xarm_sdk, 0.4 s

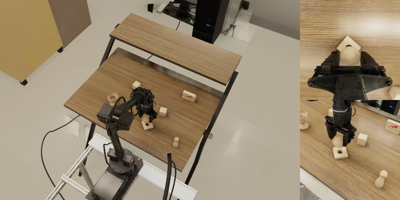R 227 24 66, -1 -2 -100, 1 100 -2, 41. Camera -331 -321 1102, 50 29 -81, 50 -86 0
arm.set_servo_cartesian([227.2, 23.9, 66.2, -179.0, -0.5, 179.4])
arm.set_gripper_position(688)

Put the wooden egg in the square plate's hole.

arm.set_servo_cartesian([224.9, 18.5, 48.5, -178.5, -2.0, 179.5])
arm.set_gripper_position(499)
